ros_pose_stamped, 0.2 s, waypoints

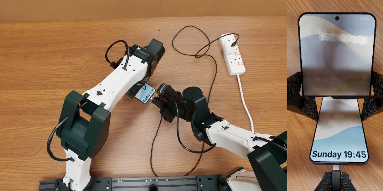R 304 -19 87, 49 71 -51, 81 -59 -4, 10. L 375 69 88, 16 22 -96, 79 -61 -1, 76. Camera 66 33 789, 35 0 -94, -2 -100 0
right_pose: {position: {x: 0.3036, y: -0.0192, z: 0.0873}, orientation: {x: -0.779, y: -0.386, z: -0.432, w: 0.240}}
right_gripper: {position: 0.0099}
left_pose: {position: {x: 0.3746, y: 0.0694, z: 0.0880}, orientation: {x: -0.889, y: -0.436, z: -0.120, w: 0.064}}
left_gripper: {position: 0.0761}

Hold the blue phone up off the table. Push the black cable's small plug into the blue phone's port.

right_pose: {position: {x: 0.3062, y: -0.0187, z: 0.0902}, orientation: {x: -0.777, y: -0.385, z: -0.438, w: 0.238}}
right_gripper: {position: 0.0000}
left_pose: {position: {x: 0.3717, y: 0.0666, z: 0.0880}, orientation: {x: -0.890, y: -0.437, z: -0.111, w: 0.059}}
left_gripper: {position: 0.0348}
